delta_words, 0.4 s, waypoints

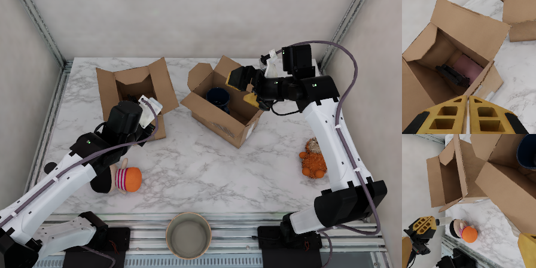R 122 637 498, -73 57 38, 63 77 5, 91. L -151 715 457, 17 58 80, 80 39 -46, 0. Camera 973, 2 87 49, 100 -3 0

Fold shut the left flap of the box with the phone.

R right 0 close 1 L left 8 down 39 near 13 ccw 2 tipleft 1
